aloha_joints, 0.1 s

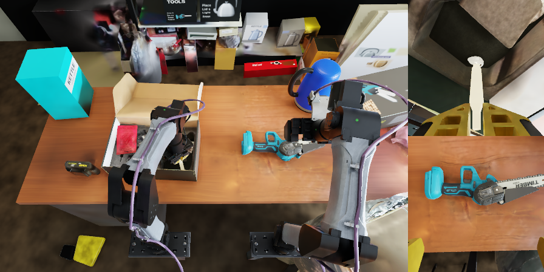R joints -13 78 97 -83 -6 -10, 276 -256 304, 45 1 -89, -2 -100 -2, 93. L joints -13 95 78 -76 2 -49, 272 143 133, -6 -2 -100, 59 -81 -2, 6. Camera -83 35 923, 49 2 -87, 0 -100 -2
[-0.221, 1.657, 1.353, -1.321, 0.035, -0.848, 0.06, -0.232, 1.358, 1.689, -1.451, -0.113, -0.181, 1.00]

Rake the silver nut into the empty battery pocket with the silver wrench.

[-0.219, 1.655, 1.353, -1.323, 0.037, -0.868, 0.00, -0.232, 1.358, 1.689, -1.451, -0.113, -0.181, 1.00]
